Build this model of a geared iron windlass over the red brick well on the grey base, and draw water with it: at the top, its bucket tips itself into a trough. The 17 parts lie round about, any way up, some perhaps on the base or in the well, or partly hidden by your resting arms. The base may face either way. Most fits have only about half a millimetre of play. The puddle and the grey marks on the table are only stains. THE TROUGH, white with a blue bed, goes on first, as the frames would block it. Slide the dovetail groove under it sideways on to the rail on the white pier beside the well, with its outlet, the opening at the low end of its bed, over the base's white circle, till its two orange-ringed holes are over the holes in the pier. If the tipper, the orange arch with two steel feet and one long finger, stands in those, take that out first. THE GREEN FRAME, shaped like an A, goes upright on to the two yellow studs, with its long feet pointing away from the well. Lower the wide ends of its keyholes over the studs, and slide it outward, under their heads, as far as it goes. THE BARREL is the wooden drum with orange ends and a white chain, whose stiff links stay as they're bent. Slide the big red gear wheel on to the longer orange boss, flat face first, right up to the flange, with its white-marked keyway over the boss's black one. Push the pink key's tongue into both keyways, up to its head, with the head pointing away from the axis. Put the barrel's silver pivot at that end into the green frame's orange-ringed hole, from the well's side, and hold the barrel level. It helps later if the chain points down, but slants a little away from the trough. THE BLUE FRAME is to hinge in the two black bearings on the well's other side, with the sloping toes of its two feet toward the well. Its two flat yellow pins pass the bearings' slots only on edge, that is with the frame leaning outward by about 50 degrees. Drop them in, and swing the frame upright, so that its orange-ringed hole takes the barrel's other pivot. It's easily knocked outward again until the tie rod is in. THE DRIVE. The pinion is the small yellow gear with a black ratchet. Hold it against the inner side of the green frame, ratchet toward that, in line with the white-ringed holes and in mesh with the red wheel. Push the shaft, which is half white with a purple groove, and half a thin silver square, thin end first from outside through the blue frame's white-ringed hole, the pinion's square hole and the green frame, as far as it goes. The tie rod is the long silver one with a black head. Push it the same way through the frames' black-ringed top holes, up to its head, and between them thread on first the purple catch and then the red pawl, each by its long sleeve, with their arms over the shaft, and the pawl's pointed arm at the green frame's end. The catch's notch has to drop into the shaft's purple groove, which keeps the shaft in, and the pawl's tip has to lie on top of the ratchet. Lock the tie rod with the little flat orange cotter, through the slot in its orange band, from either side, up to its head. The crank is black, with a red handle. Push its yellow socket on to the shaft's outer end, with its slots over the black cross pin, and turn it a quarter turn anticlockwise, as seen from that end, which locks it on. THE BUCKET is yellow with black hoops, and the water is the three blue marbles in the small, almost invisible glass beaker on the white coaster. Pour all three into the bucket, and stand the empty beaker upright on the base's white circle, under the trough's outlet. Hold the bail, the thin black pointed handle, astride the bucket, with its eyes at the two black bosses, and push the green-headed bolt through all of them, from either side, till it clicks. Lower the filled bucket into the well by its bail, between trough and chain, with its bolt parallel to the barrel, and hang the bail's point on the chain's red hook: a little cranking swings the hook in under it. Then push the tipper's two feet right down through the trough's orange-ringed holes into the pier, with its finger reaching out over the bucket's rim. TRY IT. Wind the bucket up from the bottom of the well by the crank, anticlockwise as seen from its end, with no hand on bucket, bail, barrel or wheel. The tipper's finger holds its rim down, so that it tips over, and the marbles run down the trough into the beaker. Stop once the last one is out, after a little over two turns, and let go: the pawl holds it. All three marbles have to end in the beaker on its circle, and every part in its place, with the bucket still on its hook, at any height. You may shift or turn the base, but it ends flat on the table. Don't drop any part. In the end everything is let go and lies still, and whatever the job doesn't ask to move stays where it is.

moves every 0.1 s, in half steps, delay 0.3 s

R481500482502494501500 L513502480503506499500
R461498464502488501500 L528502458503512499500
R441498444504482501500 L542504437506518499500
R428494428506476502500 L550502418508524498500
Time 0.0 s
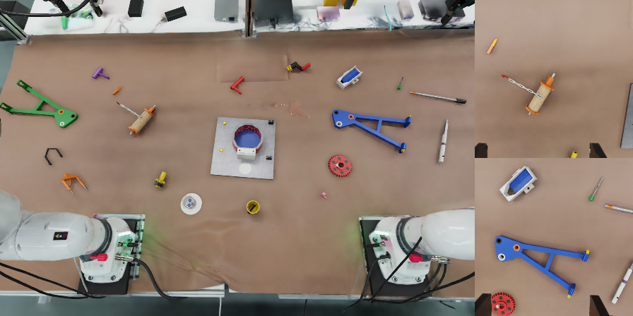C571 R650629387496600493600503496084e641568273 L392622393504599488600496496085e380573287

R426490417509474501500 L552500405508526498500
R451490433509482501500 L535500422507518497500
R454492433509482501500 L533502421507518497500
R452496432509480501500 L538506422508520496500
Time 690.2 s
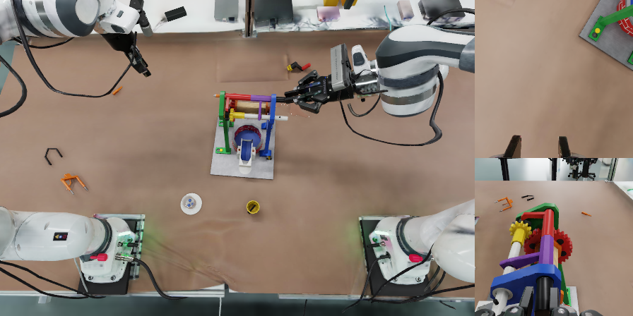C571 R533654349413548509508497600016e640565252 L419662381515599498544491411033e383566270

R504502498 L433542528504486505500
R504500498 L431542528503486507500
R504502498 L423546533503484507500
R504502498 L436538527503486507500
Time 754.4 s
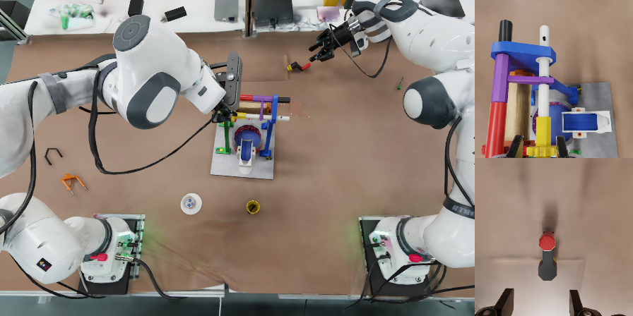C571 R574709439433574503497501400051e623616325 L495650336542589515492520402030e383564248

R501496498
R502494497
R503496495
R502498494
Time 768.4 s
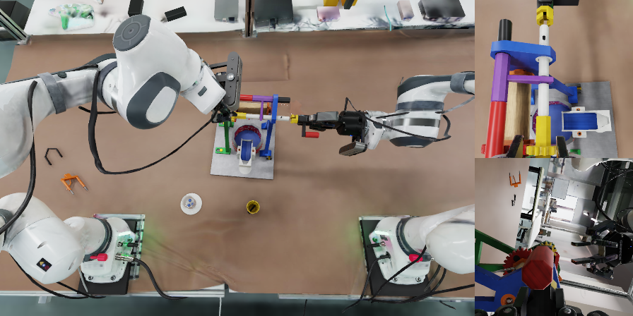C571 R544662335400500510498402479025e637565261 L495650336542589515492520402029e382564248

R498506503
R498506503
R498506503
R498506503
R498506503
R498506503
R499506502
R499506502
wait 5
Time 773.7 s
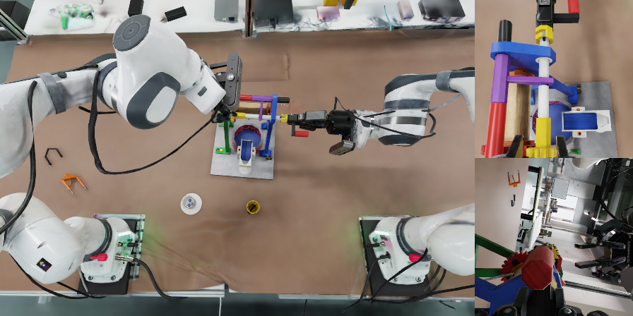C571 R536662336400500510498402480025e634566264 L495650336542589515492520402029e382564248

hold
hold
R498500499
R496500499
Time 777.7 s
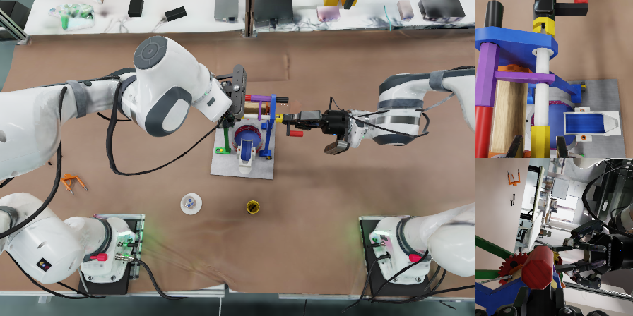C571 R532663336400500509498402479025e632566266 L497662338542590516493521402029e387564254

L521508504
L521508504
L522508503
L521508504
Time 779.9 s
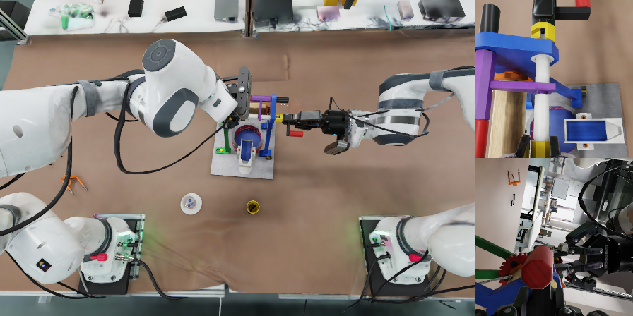C571 R532663336400500510498402479025e632566266 L500664339542589515492521402017e390565256

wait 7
R500498500507500500490
R500498500516500498490
R500498500521500497490
R500498500523500498490
R500498500528500497490
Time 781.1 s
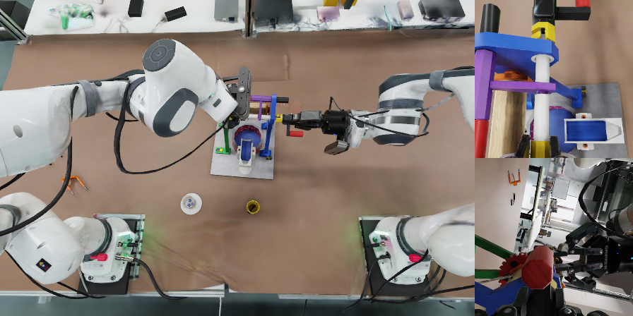C571 R532663336400500510498403477025e632566266 L500664339542589515492521402017e390565256

R500498500533500498490
R500498500536500497490
R500498500538500497490
R500498500538500497490
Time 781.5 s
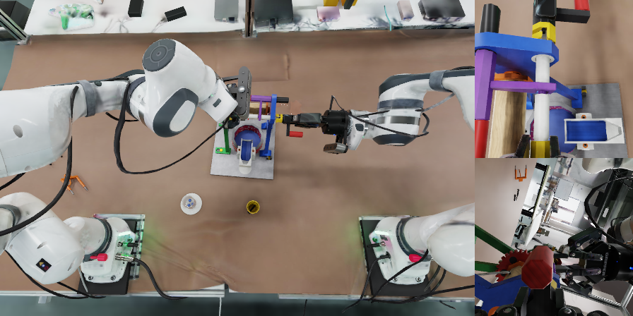C571 R532663336400500510496407465025e632566266 L500664339542589515492521402017e390565256

R500498500540500498490
R500498500540500498490
R500498500540500498490
R500498500540500498490
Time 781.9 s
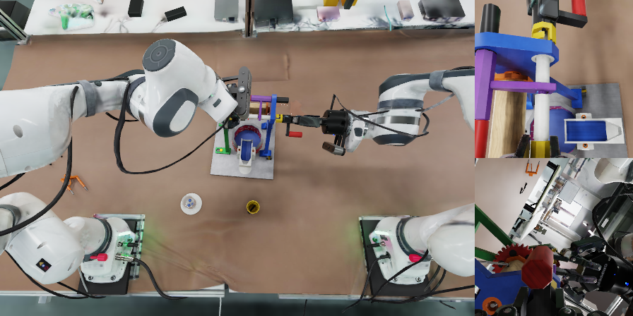C571 R532663336400500510495416447025e632566266 L500664339542589515492521402017e390565256

R500498500540500498490
R500498500540500498490
R500498500540500498490
R500498500540500498490
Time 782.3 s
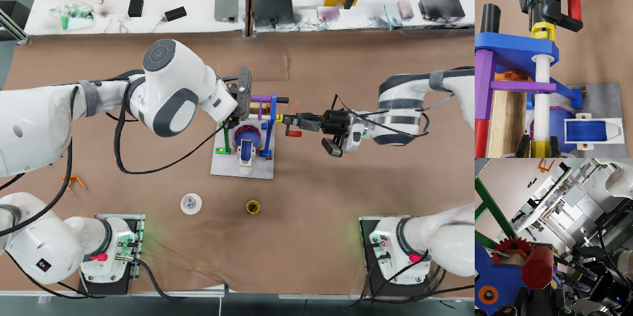C571 R532663336400500510493429430025e632566266 L500664339542589515492521402018e390565256

R500498500540500498490
R500498500540498498490
R500498500540498498490
R500498500540498498490
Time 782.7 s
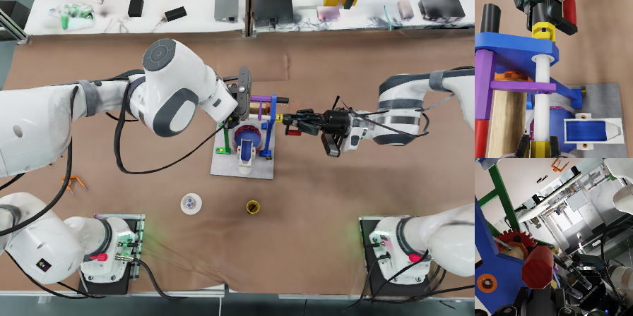C571 R532662336400500510492443418025e632566266 L500664339542589515492520402018e390565256

R500498500541498496490
R499498502541498496490
R499498502541498496490
R499498502541498496490
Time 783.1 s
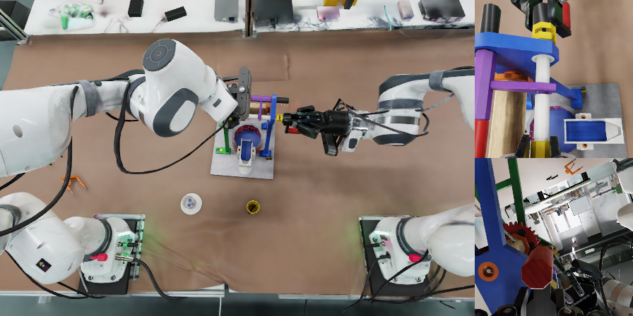C571 R533662336401500510491465407025e632566266 L500664339542589515492521402018e390565256

R499498502540498498490
R499500502536498497490
R499500502533498498490
R499500502530498498490
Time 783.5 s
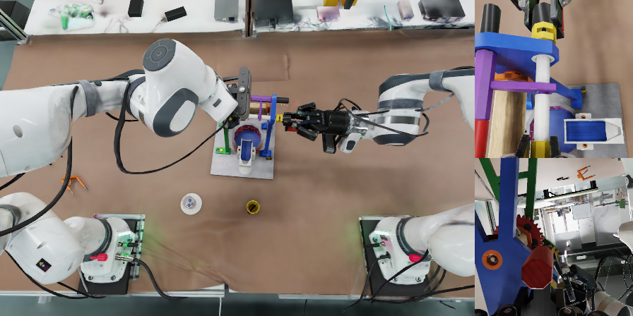C571 R533662336401500510490486402025e632566266 L500664339542589515492520402018e390565256

R499498502528498497490
R499498502526498498490
R499498502526498498490
R499498502526498498490
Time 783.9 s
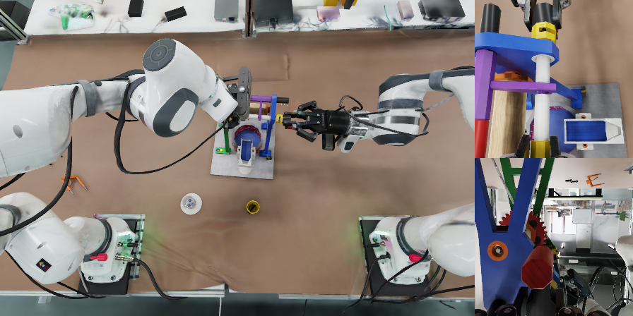C571 R533662336401499510490503401025e632567266 L500664339542589515492520402017e390565256

R499498502526498498490
R499498502526498498490
R499498502526498498490
R499498502520498499490
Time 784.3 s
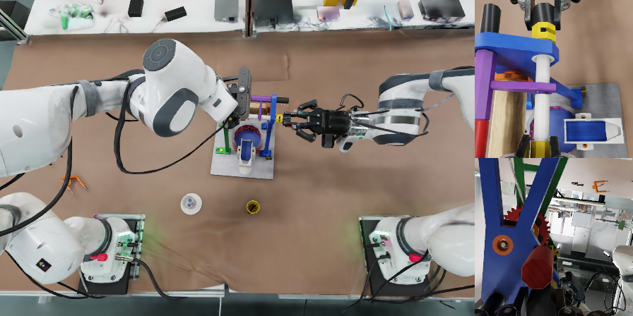C571 R532662336401499510490516402025e632567266 L500664339542589515492520402017e390565256

R499498502513498499490
R499498502506498499490
hold
hold
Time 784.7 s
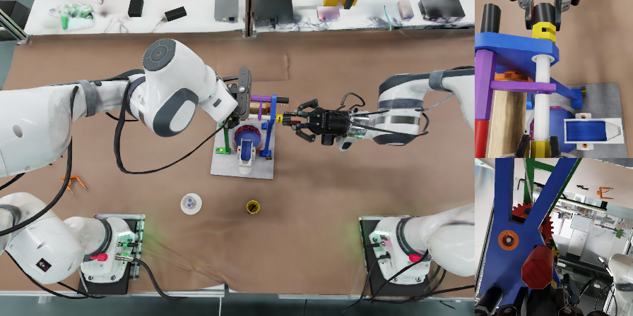C571 R532662336401499510490528404025e632567266 L500664339542589515492520402017e390565256

hold
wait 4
L499500502501500498514
L499500502501500498512
L500500500501500498512
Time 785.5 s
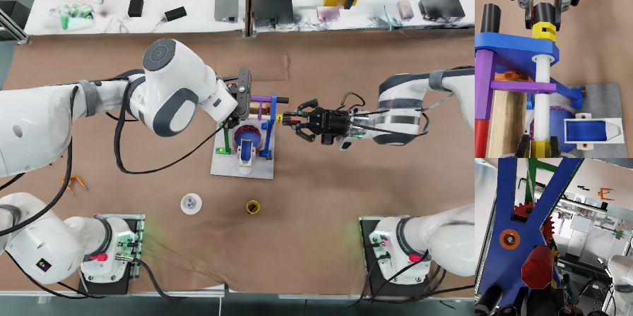C571 R532662336401499510490529405025e632567266 L500664339542589515492520402017e390565256

L498502499500500500505
L496512492
L496514492
L496514492
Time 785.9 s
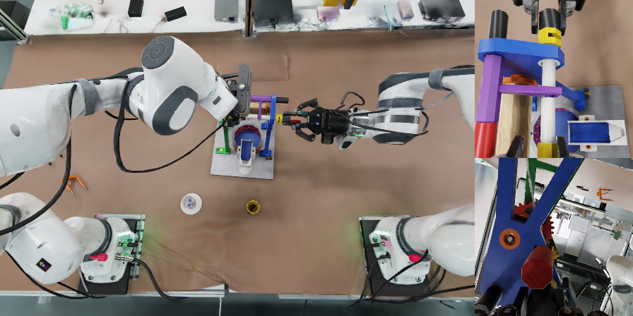C571 R532662336400500509491530405025e632567266 L501662340543589516493521403030e390565256

L496514492
L496514492
L496514492
L496514492
L494512494
L496510495
L499506497
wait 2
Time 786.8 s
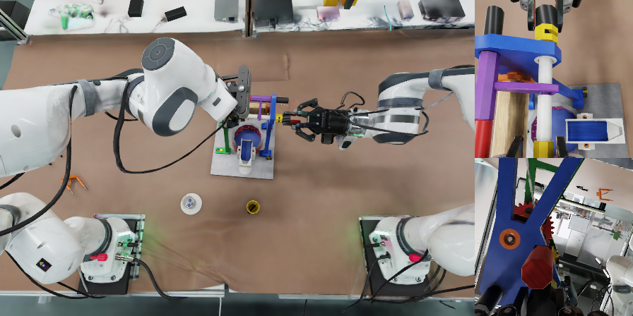C571 R532662336400500509491530405025e632567267 L500663339542589516492521402030e390565256

hold
R503500499 L498494499
L495486497
R506500499 L493480496
R507500500 L489472495
R507500500 L486468493
R508500498 L481466492
R508500498 L475458491
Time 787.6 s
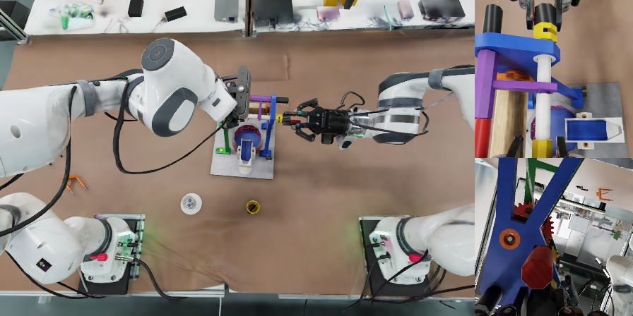C571 R532662336400500509491529405025e632567267 L500663339542589516492521403030e389565256

R508500498 L471456493
R508500498 L470456492
R508500498 L471460493
R507500500 L476466493
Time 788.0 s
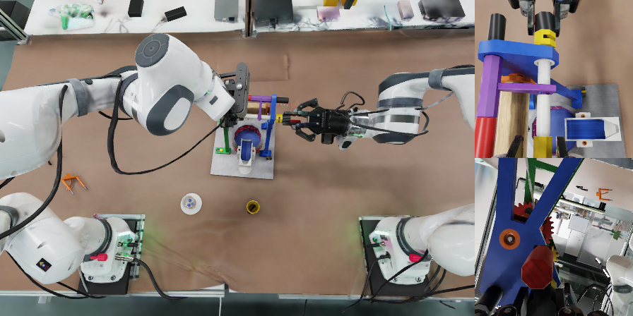C571 R532662336400500509491529405025e632567267 L499659338543589516492521403030e388564254

R507500500 L477474494
R506500499 L480478494
R506500499 L480480494
R506500499 L480478494
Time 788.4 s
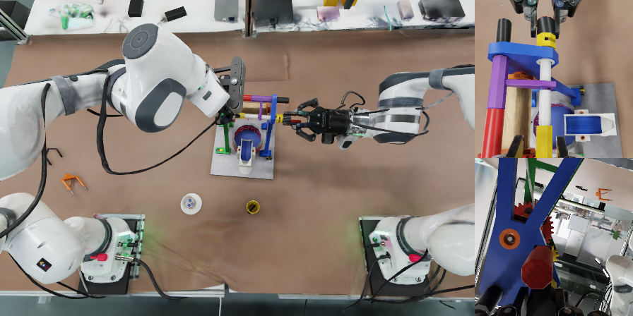C571 R533662336400500509491529405025e632567267 L497654337543589516492521403030e384564250

R506500499 L481480497
R506500499 L482484498
R506500499 L485490497
R506500499 L487494498
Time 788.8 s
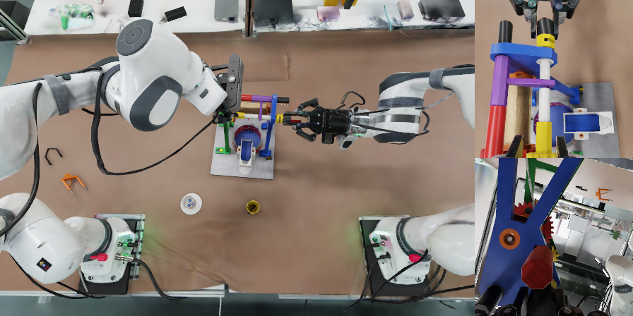C571 R533662336400500509491529405025e632567267 L495651337543589516492521403030e383564248

R504500498 L489496498
L489496498
L489494498
L489494498
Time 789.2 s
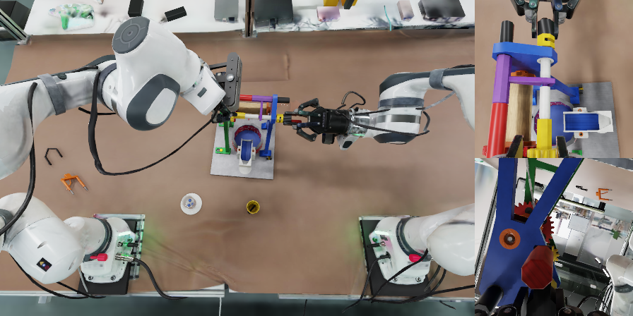C571 R533662336400499509491529405025e632567267 L495650337543589516492521403030e382564248

L489494498
L489494498
L489494498
L491494499
L493496500
L496498499
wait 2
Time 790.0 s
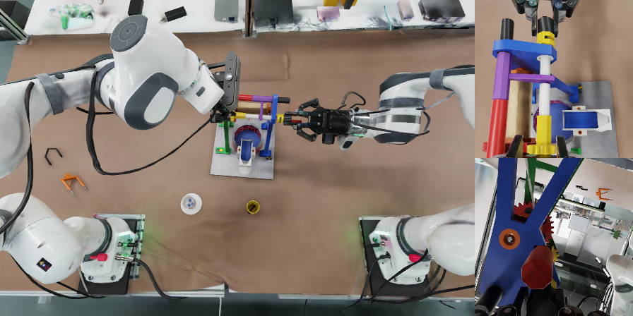C571 R533663336400499509491529405025e632567267 L494649336542589516492521403030e382564247

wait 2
R499498502500500500514
R499498502500500500514
R499498502500500500514
R499500502500500500508
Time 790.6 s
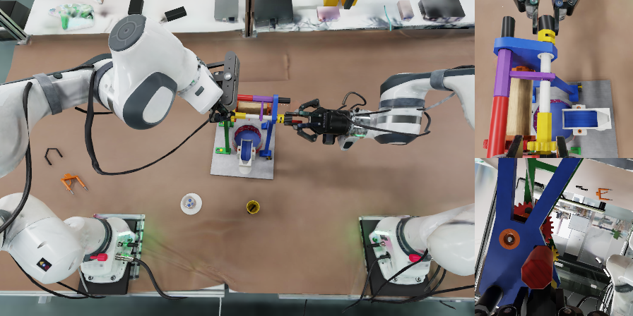C571 R534662336400499509491529405025e632566266 L493649336542589516492521402030e381564247

hold
hold
hold
hold
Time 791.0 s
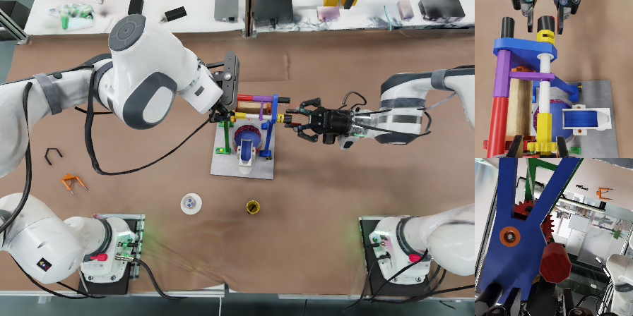C571 R534662336400499509491529405039e633566266 L493649336542589516493521402030e381564247

hold
hold
hold
hold
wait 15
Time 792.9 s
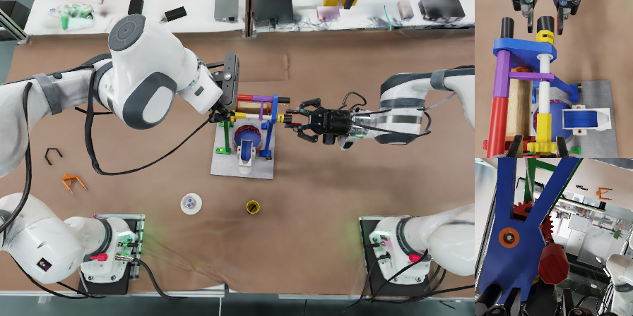C571 R534662335400499509491529405039e633566266 L493649336542589516492521402030e381564247

hold
R519498501 L494478508496494499540
R540498498 L489458517491488499540
R558498496 L478444536484474499540
R572496490 L472438553477462499530
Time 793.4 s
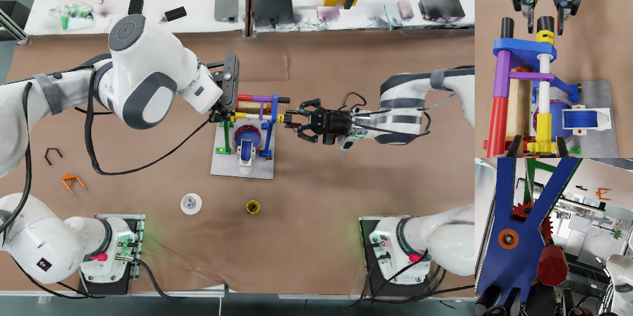C571 R534663336400499509491529405039e633567266 L493649336542589516492521402030e381564247

R579490486 L464448568473454501518
R584486482 L463460574470450502506
R571458480 L462474578470450502500
R555432479 L465484580470448502500
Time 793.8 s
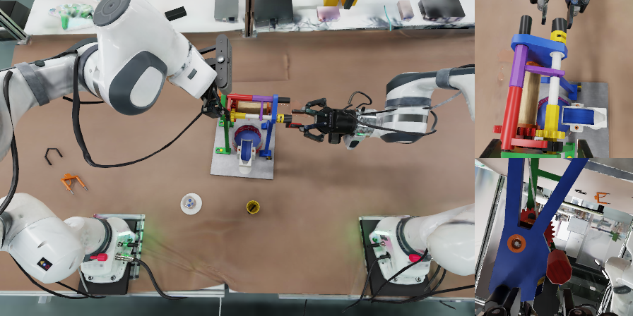C571 R540665337400501509492529405039e634566267 L489642340541590513503512401069e380564247

R534402477 L473494576472454503500
R523384477 L478498569474458502500
R518380476 L482500563477462502500
R519410479 L493502550483472503500
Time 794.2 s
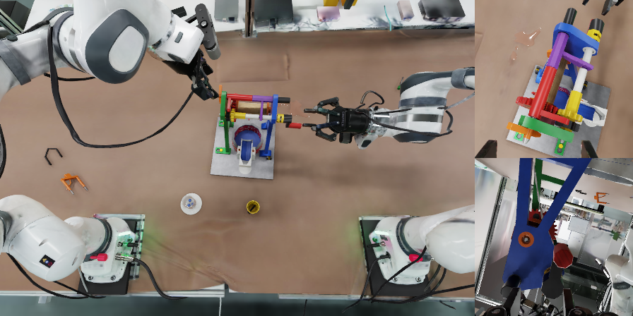C571 R548662337400500509491528404039e637566263 L480637348539592509527498404072e380564249

R516416477 L492502548483472503500
R513418477 L487502549483470503500
R510410478 L480502554482466502500
R511426481 L484502549484472502500
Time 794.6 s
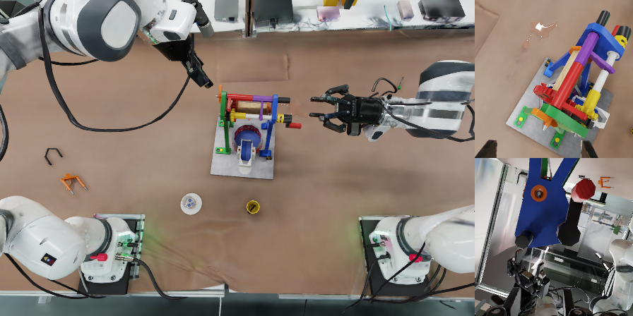C571 R549647337400498508491528404039e643565250 L476636354537593506542489410072e382564252

R509420482503502495500 L483504551484472502500
R508416484503502495500 L481504550483470503500
R507406486503500495500 L477504552481466504500
R506422487503500495500 L482506548483472503500
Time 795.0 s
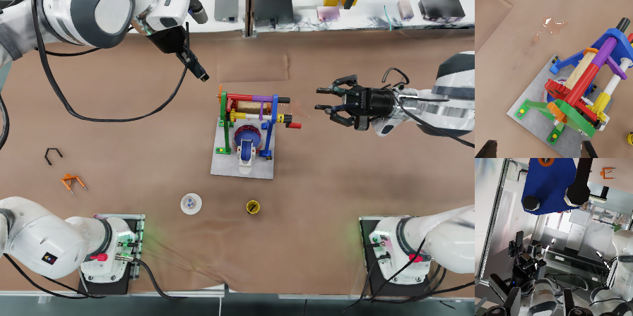C571 R550635336400497509491528404039e647566239 L472635358536593504553483417072e383564255

R505418489503502495500 L481506550483472503500
R504416491503502495500 L480508552483470503500
R502408489502502494500 L474508553482466505500
R502424489502502494500 L480506547485472504500
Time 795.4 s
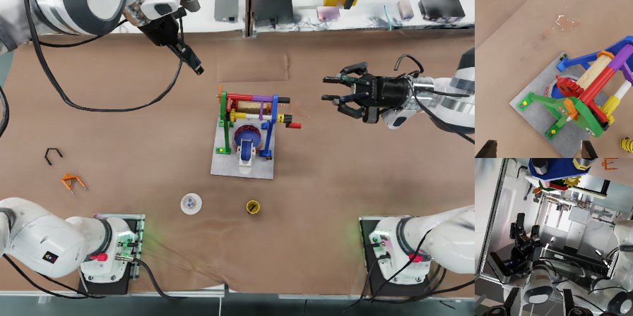C571 R550623335400497508492528404039e650568230 L467635361535594501563477425072e383564258

R502420489503502495500 L478508548485472504500
R502418489503502495500 L475508548483470503500
R502410489503504495500 L470508552481466504500
R501426491503504495500 L476508547485472504500
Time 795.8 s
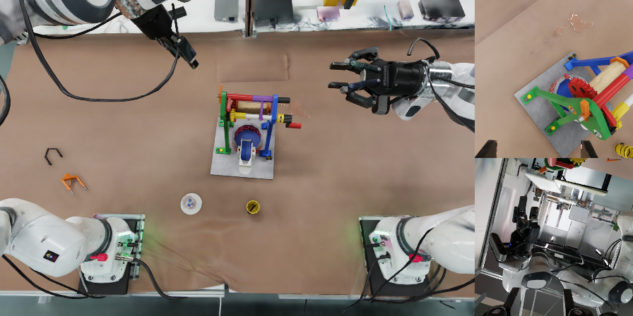C571 R550611335400497508492528404039e652571224 L463634365534594499571473435072e384565260

R502452489503504495500 L467510553482464505500
R502478489502502494500 L457512558478458504500
R501494491502502494500 L444512561474450507500
R502500494502502494500 L436514568471446507500
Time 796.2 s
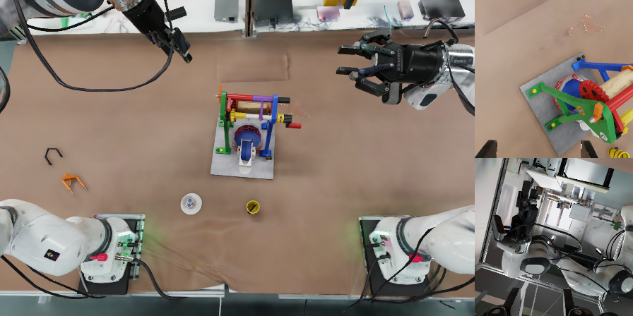C571 R551599335400497508492528404039e654572220 L457634368534594496579470447072e384565263

R502498494502502494500 L434514566471446507500
R502498494502504494500 L434516566471446507500
R502498494 L432518563470446509500
R502496494 L431518560472446510500
